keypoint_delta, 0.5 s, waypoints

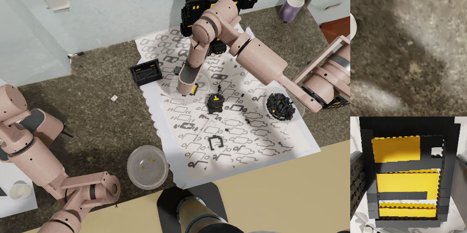R 46 743 351, -6 100 5, 40 -2 92, 53. L -385 711 118, 2 100 0, 56 -1 83, 82. Camera 833, 0 96 30, 100 0 0

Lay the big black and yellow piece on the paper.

R488509400525499527477501457 L500500500500500500500500500
